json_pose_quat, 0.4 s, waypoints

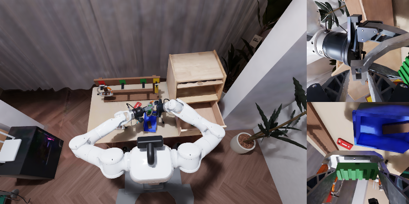R 446 -21 180, 31 67 -68, -95 17 -27, 72. L 430 -21 254, 39 -91 -14, 33 28 -90, 26. Camera -148 -15 1333, 50 -2 -87, -6 -100 -1
{"right": {"position": [0.446, -0.021, 0.180], "rotation": [0.374, -0.628, 0.666, 0.150], "gripper": 0.072}, "left": {"position": [0.430, -0.021, 0.254], "rotation": [0.268, 0.009, 0.754, -0.600], "gripper": 0.026}}

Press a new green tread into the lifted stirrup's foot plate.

{"right": {"position": [0.453, -0.021, 0.176], "rotation": [0.387, -0.622, 0.662, 0.156], "gripper": 0.031}, "left": {"position": [0.430, -0.021, 0.256], "rotation": [0.269, 0.010, 0.752, -0.601], "gripper": 0.000}}
